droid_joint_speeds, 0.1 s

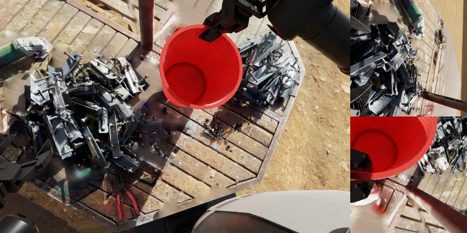R joints -58 -35 56 -99 -4 67 58, 553 -117 282, 25 35 -90, 93 -35 12, 11. L joints 15 9 42 -111 -14 28 -68, 380 443 197, 75 -31 -58, -39 -92 0, 92. Camera 193 156 859, 20 -19 -96, -28 -95 13

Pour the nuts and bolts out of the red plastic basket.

[-0.13, 0.25, 0.11, 0.80, -0.05, -0.26, 0.15, 1.00, 0.00, 0.00, 0.00, 0.00, 0.00, 0.00, 0.00, 0.00]
